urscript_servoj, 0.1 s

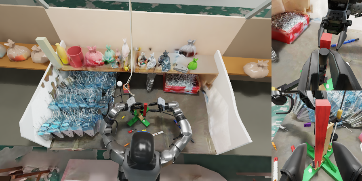R joints -94 -61 74 29 78 3 74, 332 -39 218, -4 97 -25, 100 4 2, 37. L joints -69 51 -13 -5 -57 55 -41, 329 21 255, 33 -91 -24, -94 -33 -2, 14. Camera -134 31 1120, 56 4 -83, 7 -100 1
servoj([-1.6359, -1.0608, 1.2877, 0.4995, 1.3562, 0.0446, 1.2840]) # right
rq_move(139) # right
servoj([-1.2006, 0.8971, -0.2234, -0.0926, -0.9862, 0.9668, -0.7082]) # left
rq_move(212) # left

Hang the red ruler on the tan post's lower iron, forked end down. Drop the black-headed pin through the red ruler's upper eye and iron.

servoj([-1.1771, 0.8891, -0.2316, -0.0949, -0.9768, 0.9493, -0.7127]) # left
rq_move(255) # left
